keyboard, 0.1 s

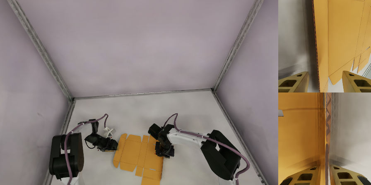R 113 869 299, -1 100 -9, 98 -1 -21, 9. L -168 846 332, 67 73 -13, 71 -68 -17, 37. Camera 884, -2 73 68, 100 3 0

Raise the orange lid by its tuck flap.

R> x1 L> d4 s1 x1
